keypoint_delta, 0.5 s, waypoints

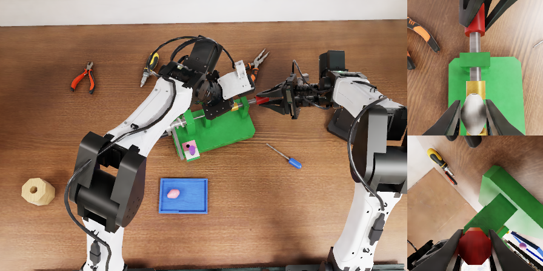R 152 801 412, -90 42 13, 23 70 -68, 22. L 59 767 385, 50 84 19, 30 4 -95, 21. Camera 883, 0 93 36, 100 1 0

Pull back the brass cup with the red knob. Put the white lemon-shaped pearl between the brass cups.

R527500510509516502503497521 L499503498493501518501501491
